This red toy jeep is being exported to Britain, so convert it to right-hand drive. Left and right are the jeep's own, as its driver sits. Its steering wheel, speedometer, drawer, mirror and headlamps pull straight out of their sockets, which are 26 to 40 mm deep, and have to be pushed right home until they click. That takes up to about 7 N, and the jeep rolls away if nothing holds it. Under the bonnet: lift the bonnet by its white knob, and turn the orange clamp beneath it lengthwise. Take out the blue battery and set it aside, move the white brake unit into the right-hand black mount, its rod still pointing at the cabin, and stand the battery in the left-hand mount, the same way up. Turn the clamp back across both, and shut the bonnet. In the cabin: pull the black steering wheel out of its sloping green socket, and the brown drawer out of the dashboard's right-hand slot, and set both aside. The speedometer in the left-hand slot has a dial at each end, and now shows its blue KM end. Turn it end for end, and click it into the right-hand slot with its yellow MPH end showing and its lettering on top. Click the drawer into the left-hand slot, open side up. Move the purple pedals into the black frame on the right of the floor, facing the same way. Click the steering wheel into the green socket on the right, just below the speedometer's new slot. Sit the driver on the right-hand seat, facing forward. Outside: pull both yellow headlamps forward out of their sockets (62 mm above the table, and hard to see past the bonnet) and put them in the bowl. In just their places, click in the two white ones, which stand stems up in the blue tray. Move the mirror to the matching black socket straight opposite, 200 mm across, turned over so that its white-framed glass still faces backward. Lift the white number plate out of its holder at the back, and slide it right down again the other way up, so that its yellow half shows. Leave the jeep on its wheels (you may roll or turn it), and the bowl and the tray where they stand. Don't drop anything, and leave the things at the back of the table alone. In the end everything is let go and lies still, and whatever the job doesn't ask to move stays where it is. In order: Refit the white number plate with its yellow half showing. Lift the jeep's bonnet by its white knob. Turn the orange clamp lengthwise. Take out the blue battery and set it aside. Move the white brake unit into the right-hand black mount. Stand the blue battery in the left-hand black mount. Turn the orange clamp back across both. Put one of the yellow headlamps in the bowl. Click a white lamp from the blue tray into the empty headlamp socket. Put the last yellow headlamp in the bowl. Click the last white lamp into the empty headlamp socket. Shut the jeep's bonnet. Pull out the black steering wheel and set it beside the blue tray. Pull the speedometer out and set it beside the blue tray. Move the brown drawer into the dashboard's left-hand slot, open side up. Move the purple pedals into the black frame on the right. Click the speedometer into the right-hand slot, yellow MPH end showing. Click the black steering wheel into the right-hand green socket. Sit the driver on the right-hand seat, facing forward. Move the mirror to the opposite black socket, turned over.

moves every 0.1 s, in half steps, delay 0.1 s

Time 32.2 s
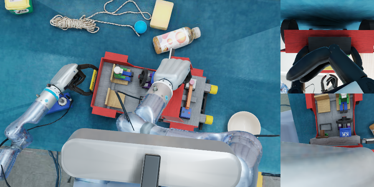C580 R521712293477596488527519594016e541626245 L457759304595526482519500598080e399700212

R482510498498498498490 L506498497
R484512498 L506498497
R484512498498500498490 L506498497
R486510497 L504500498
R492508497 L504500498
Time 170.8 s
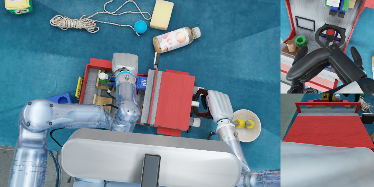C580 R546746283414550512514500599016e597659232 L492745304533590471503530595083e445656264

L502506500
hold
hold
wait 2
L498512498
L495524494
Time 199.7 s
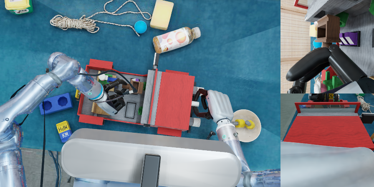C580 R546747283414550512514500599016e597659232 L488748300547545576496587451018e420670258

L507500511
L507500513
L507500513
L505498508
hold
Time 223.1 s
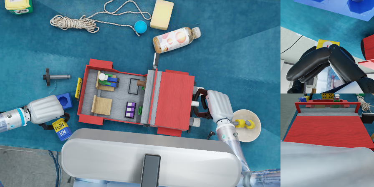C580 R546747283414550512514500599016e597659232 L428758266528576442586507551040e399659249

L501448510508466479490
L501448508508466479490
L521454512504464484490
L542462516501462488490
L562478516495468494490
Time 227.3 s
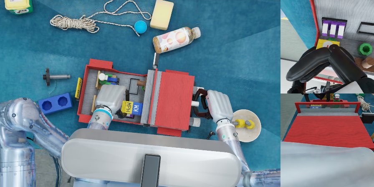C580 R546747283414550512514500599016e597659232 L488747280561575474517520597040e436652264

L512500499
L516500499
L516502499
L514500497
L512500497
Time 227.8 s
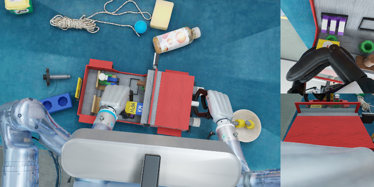C580 R546747283414550512514500599016e597659232 L491747279561575474517520597040e439653264

L514500499
L514502499
L512500499
L514500499
L514500499
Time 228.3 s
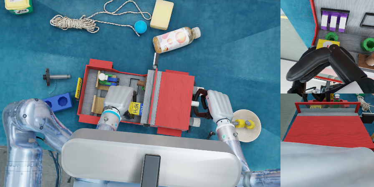C580 R546747283414550512514500599016e597659232 L494747279561575474517520597040e442653264

L514502497
L514500497
L514498497
L515492493502502496490
L515492493
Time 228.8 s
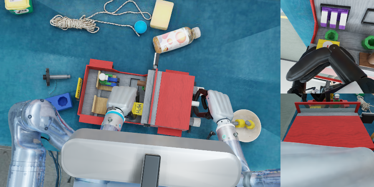C580 R546747283414550512514500599016e597659232 L496747278561575475517519597040e444654264

L520500496
L500500500500500500490
L500500500
hold
hold
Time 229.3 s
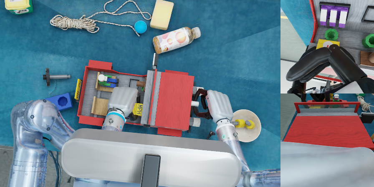C580 R546747283414550512514500599016e597659232 L497747278560576475517519597040e445654264

hold
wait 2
L502500500500500498518
L502500500500500498519
L502500500500500500516
L498500500500500500505
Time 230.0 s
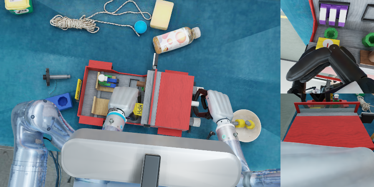C580 R546747283414550512514500599016e597659232 L498747278561575475517519597047e445655264

hold
L496502498
L494504499
L488478505500500502533
L481454512500498502533
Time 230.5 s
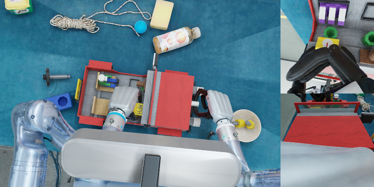C580 R546747283414550512514500599016e597659232 L497745278561575475517519597061e444653264

L462454526502496502519
L442472529502496504505
L433482530503494506500
L434484528503494506500
L432486528503494506500
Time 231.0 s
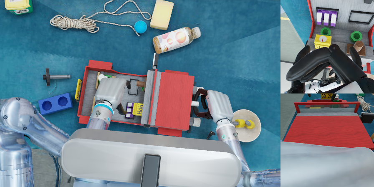C580 R546747283414550512514500599016e597659232 L485737286560577479513516598077e435643263

L429486531503494506500
L452492519500496504500
L452492519500494504500
L444490521503494506500
L429486531505492506500
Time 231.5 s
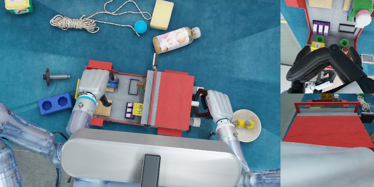C580 R546747283414550512514500599016e597659232 L471733292558580484508514599077e425637260

L454492518e462486483
L449496517500496504500
L442496522500494504500
L425496531500490504500
L450498519500494502500
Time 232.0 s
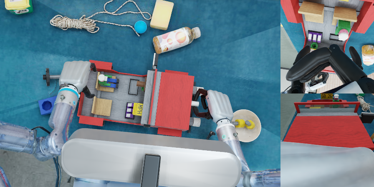C580 R546747283414550512514500599016e597659232 L458731299556582488503512599077e416633256

L449510517498494500500
L443520517496492498500
L424524521496488500500
L451516513498494500500
L455526508496494498500
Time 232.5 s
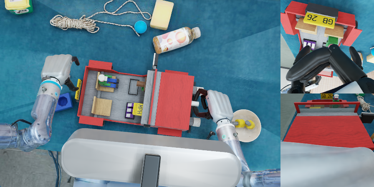C580 R546747283414550512514500599016e597659232 L445735304557582491497513599077e408633252

L449538509493492495500
L435548510491488495500
L458534504494492497500
L460534504494492497500
L451542509491492495500
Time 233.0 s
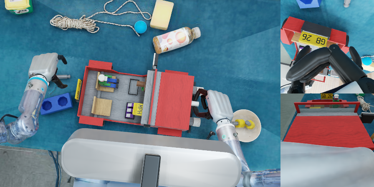C580 R546747283414550512514500599016e597659232 L434743307561579491491518598077e403637249

L437548510491488493500
L460534502493492495500
L462534502494494497500
L457538508493494495500
L448540507493490495500
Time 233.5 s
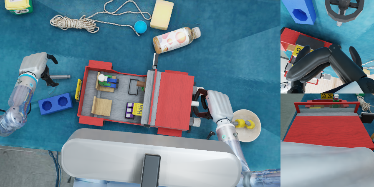C580 R546747283414550512514500599016e597659232 L422752310565575492485523596077e399643248

L462534502493492495500
L480522498496496496500
L482518500496498498500
L482518502496496498500
L478518500498496498500
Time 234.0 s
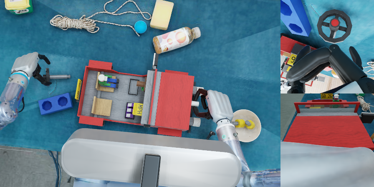C580 R546747283414550512514500599016e597659232 L416757312568573492482527595077e396648246

L484516498498496498500
L486514497
L488512499496498498500
L486512497496498496500
L486512497
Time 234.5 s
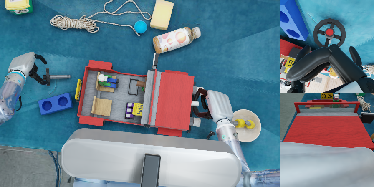C580 R546747283414550512514500599016e597659232 L412760312569572493480528594077e395651246

L490510497498498498500
L496506496
L498502496
L500502496
L498502496
L498502496
L498502496
L498502496
L498502496
L498502496
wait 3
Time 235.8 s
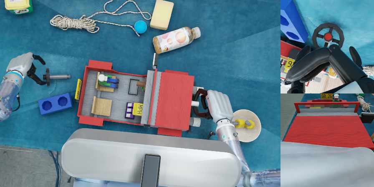C580 R546747283414550512514500599016e597659232 L411761312570571493480529593078e395653245

hold
L504512496
L505524491
L507530491500502502500
L505528493
L504516498
L502506500500500500460
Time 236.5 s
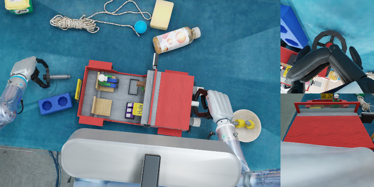C580 R546747283414550512514500599016e597659232 L412767310569572492480530593078e395657245

L498500504500500502460
L500500504500502502460
L502500502500502500460
L500500502500500500460
L500478502
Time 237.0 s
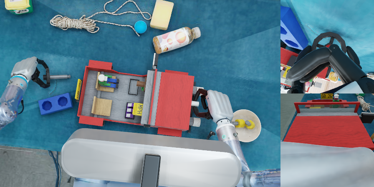C580 R546747283414550512514500599016e597659232 L412767310569572491481530593067e395657245

L500456502
L499464506
L498486504
hold
hold
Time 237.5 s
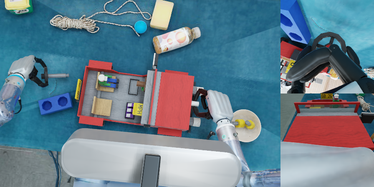C580 R546747283414550512514500599016e597659232 L412762309569572492480530593067e395650245

L498498504
L500498504
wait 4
L505470491502504504490
L510442481503508508490
L517412472505510510490
L519396468507510511490
L527392463505510514490
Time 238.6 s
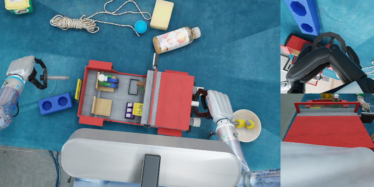C580 R546747283414550512514500599016e597659232 L416746304564576489485526595068e397637243

L531394463503512514490
L549428469499510510490
L558462476497506508490
L570480475493504507490
L543488484494502505490
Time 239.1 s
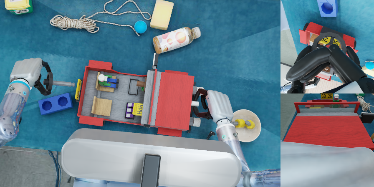C580 R546747283414550512514500599016e597659232 L428730296554582483490527596068e405620242

L545494488496504502490
L555500483494504505490
L576504479492508503490
L549504485494506503490
L547504484496508502490
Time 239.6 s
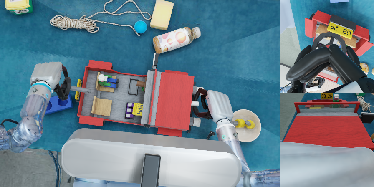C580 R546747283414550512514500599016e597659232 L441730293552583477493530595068e415617247

L558504480496510502490
L576506475496516500490
L551504483498510500490
L544516482500506496490
L552528479501504494490
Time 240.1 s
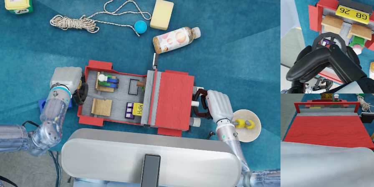C580 R546747283414550512514500599016e597659232 L454731289549583472500532595068e423618251

L566534472499508492490
L544522482499504494490
L539528484499500490490
L541540482501498488490
L542544478501498488490
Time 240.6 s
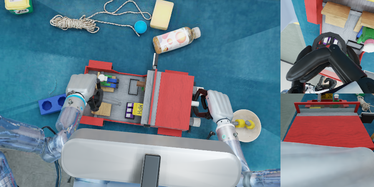C580 R546747283414550512514500599016e597659232 L467739284555578471504531595068e427629258

L535536483501498490490
L519520492499500494490
L517516492499500494490
L520516494501498494490
L519518490
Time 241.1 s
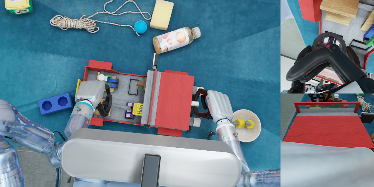C580 R546747283414550512514500599016e597659232 L473745281560575473505530595068e430639262

L516512495500498496490
L514510497
L512510497502500496490
L514510495
L512512495500498496490
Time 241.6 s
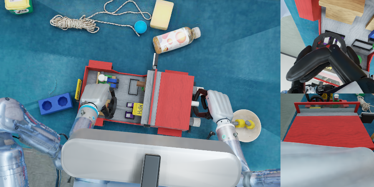C580 R546747283414550512514500599016e597659232 L475748280562574473505530595068e431643263

L508508497
L504504500
hold
hold
hold
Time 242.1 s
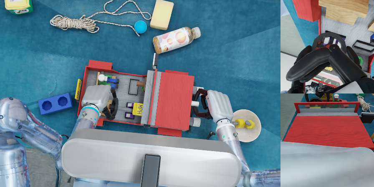C580 R546747283414550512514500599016e597659232 L477749280563573474505530595068e432646263

L506498499
L508498501502500502490
L510500501
L510502499
L510504499
L510504499
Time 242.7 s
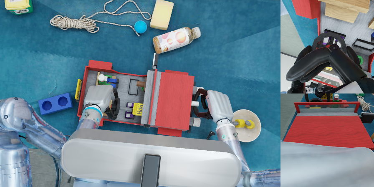C580 R546747283414550512514500599016e597659232 L478749280563573475505529596068e434647264

L512504497
L514504497
L510502499
L512504499
L514504497
